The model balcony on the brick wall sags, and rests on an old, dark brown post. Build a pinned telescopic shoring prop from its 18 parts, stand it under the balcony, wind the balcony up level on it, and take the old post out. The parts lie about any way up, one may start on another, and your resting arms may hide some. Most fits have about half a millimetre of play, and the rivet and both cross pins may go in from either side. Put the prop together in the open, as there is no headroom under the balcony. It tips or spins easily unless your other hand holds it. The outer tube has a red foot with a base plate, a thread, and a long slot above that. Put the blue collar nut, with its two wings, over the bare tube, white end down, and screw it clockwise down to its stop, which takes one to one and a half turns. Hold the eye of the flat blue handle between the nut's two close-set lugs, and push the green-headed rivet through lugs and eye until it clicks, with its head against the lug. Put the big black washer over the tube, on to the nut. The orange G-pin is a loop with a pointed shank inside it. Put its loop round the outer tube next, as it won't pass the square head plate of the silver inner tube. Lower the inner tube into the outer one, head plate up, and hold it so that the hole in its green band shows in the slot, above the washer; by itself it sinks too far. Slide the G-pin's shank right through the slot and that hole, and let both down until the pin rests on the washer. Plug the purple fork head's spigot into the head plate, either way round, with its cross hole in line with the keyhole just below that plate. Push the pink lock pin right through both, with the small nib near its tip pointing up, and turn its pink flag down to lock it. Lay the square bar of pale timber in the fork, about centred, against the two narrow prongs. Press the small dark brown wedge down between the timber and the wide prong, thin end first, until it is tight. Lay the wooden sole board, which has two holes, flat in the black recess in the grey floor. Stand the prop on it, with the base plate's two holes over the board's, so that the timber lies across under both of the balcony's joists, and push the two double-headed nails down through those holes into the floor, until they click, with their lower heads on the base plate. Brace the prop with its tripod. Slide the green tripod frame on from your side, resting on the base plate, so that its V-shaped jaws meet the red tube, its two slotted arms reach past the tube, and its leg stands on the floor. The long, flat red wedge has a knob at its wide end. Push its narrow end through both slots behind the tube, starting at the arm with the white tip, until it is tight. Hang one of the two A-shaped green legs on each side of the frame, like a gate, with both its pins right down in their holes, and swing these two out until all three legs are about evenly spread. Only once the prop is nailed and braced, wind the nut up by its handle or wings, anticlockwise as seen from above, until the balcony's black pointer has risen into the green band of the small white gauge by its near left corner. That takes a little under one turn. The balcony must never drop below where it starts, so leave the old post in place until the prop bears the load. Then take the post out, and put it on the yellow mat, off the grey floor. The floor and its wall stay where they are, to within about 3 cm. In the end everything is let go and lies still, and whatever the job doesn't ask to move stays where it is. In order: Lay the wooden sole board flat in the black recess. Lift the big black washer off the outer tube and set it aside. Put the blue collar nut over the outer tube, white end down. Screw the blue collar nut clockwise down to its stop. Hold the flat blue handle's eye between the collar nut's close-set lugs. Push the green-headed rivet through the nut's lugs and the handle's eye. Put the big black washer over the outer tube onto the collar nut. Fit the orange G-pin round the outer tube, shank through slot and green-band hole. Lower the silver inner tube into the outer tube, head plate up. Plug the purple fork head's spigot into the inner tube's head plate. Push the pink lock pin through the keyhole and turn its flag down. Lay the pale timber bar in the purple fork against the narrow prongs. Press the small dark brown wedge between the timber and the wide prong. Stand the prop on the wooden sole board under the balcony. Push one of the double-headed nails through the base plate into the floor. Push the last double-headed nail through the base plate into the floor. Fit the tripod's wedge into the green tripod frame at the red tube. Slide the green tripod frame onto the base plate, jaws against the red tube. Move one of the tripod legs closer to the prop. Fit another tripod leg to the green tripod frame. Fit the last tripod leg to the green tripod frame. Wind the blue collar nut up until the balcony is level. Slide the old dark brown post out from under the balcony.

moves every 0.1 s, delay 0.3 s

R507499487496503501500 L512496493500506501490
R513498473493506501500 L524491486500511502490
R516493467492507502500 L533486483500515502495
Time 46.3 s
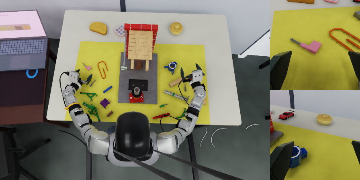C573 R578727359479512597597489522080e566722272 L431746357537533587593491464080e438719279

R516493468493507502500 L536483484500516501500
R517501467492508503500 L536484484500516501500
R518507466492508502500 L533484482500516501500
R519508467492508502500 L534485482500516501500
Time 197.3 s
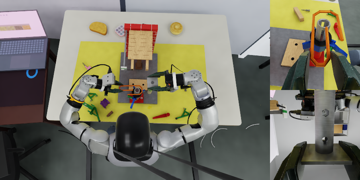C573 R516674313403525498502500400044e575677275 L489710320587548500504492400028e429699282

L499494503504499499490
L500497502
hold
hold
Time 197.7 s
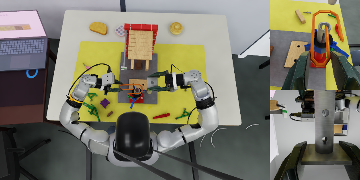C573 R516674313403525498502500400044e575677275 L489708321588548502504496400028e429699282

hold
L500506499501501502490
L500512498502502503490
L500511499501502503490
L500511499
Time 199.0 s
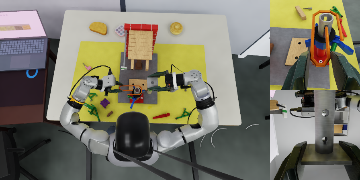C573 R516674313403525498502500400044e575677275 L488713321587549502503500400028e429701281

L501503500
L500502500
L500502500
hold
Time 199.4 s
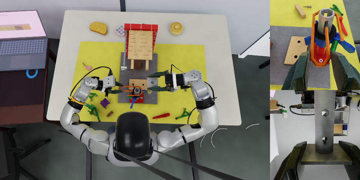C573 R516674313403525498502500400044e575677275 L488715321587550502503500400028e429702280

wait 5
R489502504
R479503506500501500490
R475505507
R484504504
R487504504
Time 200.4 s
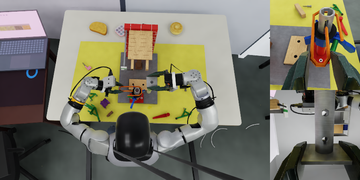C573 R514674314403525499501501400044e575677276 L488716321587550502503499400028e429702280

R487504504
R486504503
R489503503
R490503502499501499490
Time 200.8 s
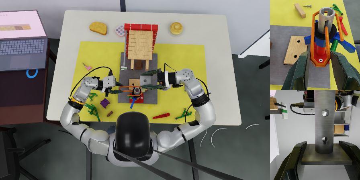C573 R508675316403525500500501400044e573678280 L488716321587550502503499400028e429702280

R491503502
R491503502
R491503502
R493502502
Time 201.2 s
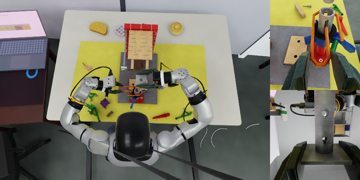C573 R504675317403525501500501400044e572678282 L488716321587550502503499400028e429702280

R496502501
R498502501
hold
hold
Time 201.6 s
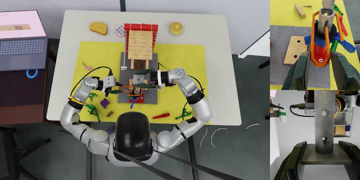C573 R502676318403526501500501400044e571678283 L488716321587550502503499400028e429702280

hold
hold
hold
hold
R500503500
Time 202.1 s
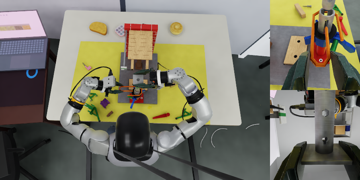C573 R502676318403526500500500400044e571678284 L488716321587550502503499400028e429702280

R500505500
R500508500
R500508500
R500509500
R501508500
R501506499
R500503499
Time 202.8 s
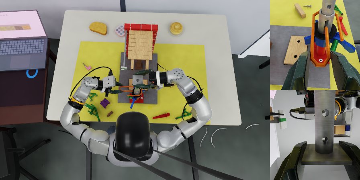C573 R501679318403525500500499400044e571679284 L488716321587550502503499400028e429702280

hold
hold
hold
R501509500 L500508500
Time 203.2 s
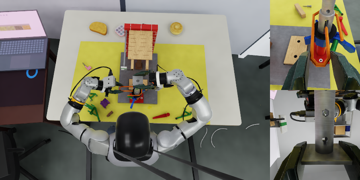C573 R501680318403526500500500400044e571680283 L488716321587550502503499400028e429702280

R501516500 L501516499501500501490
R500521500 L500513500
R500521499 L501505500
R500521499
R500521499
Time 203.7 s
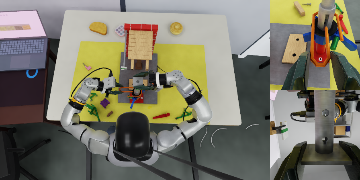C573 R501684318403526500500499400044e572681283 L488719320587550502503499400028e429703280

R500513499
R500512500
R500512500
R500514500
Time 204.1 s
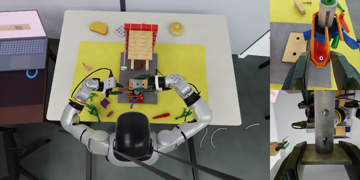C573 R501692318403525500500499400044e573684282 L488720320586550503503500400028e429704280

R500509499
R500508499
R500508500
R500509500
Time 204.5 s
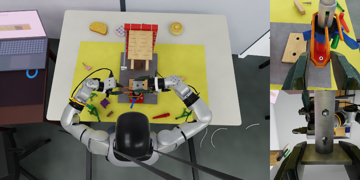C573 R501695318403525500500500400044e574686282 L489720320586550503503500400028e429704280

R500510500
R500510500
R500507500e500496500
R500504500e500495500
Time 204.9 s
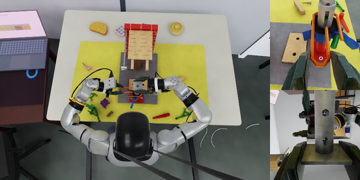C573 R502698318403525500500500400044e574687282 L489720320586550503503500400028e429704280

R500502500
hold
hold
hold
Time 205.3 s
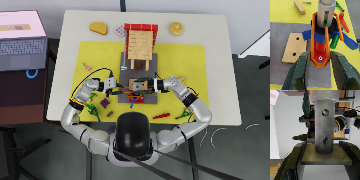C573 R501701318403526500500501400044e574687282 L489720320586550503503500400028e429704280

hold
L501501502500501499490
L503501503
L502501503
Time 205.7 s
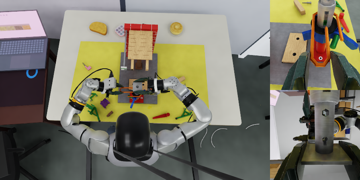C573 R501701318403526500500500400044e574687282 L489720320586550503503500400028e429704280

hold
hold
hold
hold
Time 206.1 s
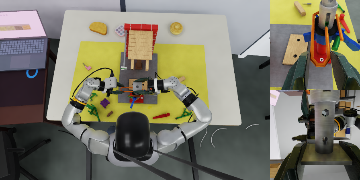C573 R501701318403525501499500400044e574687282 L490720321587550502502500400028e430704280

hold
L502500500
L504500499
L506500499
L507500499
L508500499
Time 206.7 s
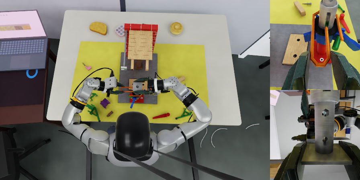C573 R501701318403526501499500400044e574687282 L490720321587550502502500400028e430704281

L507500499
L505500499
L502501499
hold
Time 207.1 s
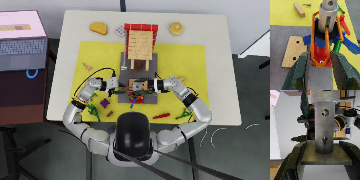C573 R501701318403526501499500400044e574687282 L492720321587550502502501400028e431705282

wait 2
L504501500
L507501499
L510501500
L510500500
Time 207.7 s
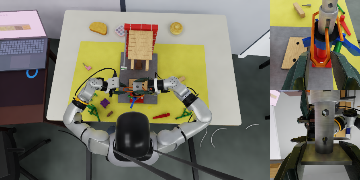C573 R501701318403526501499500400044e574687282 L493720321587550502502501400028e431705282

L507500500
L505501499
L507501499
L507500499
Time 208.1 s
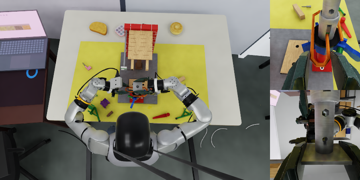C573 R501701318403526501499500400044e574687282 L496720321587550502502501400028e432705283

L507500500
L507501500
L507501500
L504500500
